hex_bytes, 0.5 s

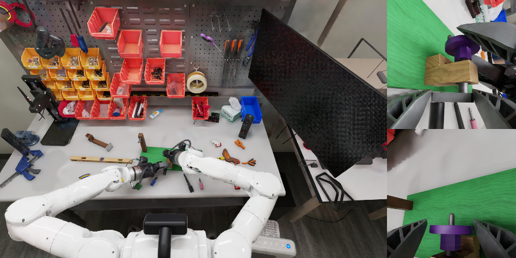R -103 979 579, -43 72 54, 84 54 -4, 57. L -118 990 514, 78 44 45, 50 -86 -3, 49. Camera 1046, 3 78 62, 100 -3 0

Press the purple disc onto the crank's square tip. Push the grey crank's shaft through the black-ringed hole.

7FC8007FF8008008004877CC7FF7E97DD8217E26AB
